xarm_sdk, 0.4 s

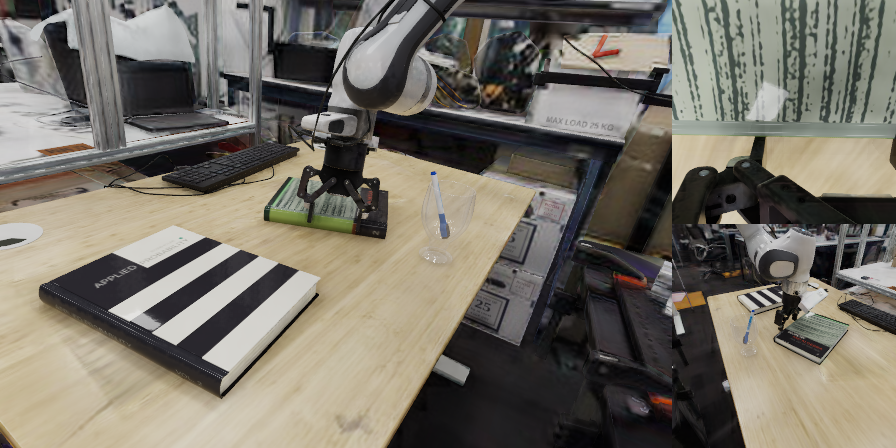R 605 -67 20, -4 19 -98, -95 -32 -2, 87. Camera 332 553 346, 36 -83 -43, -89 -44 11
arm.set_servo_cartesian([605.1, -66.5, 19.5, -178.6, 11.0, -70.8])
arm.set_gripper_position(849)

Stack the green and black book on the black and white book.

arm.set_servo_cartesian([607.3, -101.8, 14.8, -180.1, 8.7, -68.7])
